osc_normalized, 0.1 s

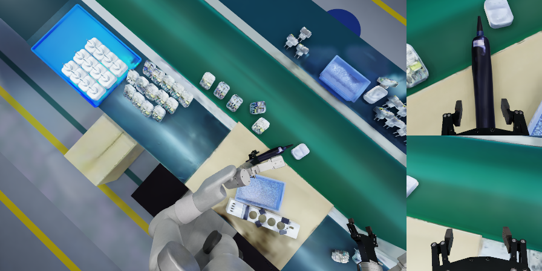R 460 -328 176, 77 23 -60, 26 -97 -3, 71. L 424 125 77, 58 -28 -76, -45 -89 -1, 58. Camera 273 351 916, 8 6 -100, 65 -76 0

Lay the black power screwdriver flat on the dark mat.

[0.000, 0.000, 0.000, 0.000, 0.000, 0.000, -1.00, -0.003, 0.002, -0.001, -0.005, 0.003, -0.002, -0.62]
